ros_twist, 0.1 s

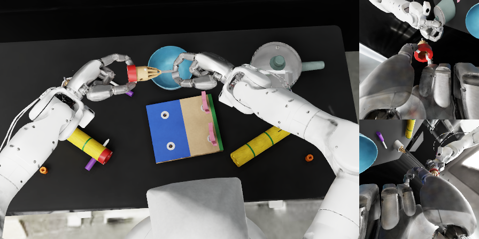R 546 -8 209, -6 89 -44, -99 -1 12, 15, tips -51 -80 195, -49 -104 195, -30 -76 98, -10 -80 92, 9 -86 81. L 522 114 298, -3 -95 -31, 98 2 -17, 45, tips -49 70 195, -50 126 196, -25 80 96, -5 82 91, 13 87 82. Camera 124 27 1283, 26 -3 -96, -11 -99 0

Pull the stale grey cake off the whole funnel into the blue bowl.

right_twist: {linear: {x: 0.106, y: 0.027, z: -0.317}, angular: {x: -1.46, y: -0.19, z: 0.09}}
right_gripper: {position: 0.008}
right_thumb: {thumb_x: 0.000, thumb_y: 0.000, thumb_z: 0.000}
right_index: {index_x: 0.000, index_y: 0.000, index_z: 0.000}
right_middle: {middle_x: 0.000, middle_y: 0.000, middle_z: 0.000}
right_ring: {ring_x: 0.000, ring_y: 0.000, ring_z: 0.000}
right_little: {little_x: 0.000, little_y: 0.000, little_z: 0.000}
left_twist: {linear: {x: 0.000, y: 0.000, z: 0.000}, angular: {x: 0.00, y: 0.00, z: 0.00}}
left_gripper: {position: 0.037}
left_thumb: {thumb_x: 0.000, thumb_y: 0.000, thumb_z: 0.000}
left_index: {index_x: 0.000, index_y: 0.000, index_z: 0.000}
left_middle: {middle_x: 0.000, middle_y: 0.000, middle_z: 0.000}
left_ring: {ring_x: 0.000, ring_y: 0.000, ring_z: 0.000}
left_little: {little_x: 0.000, little_y: 0.000, little_z: 0.000}
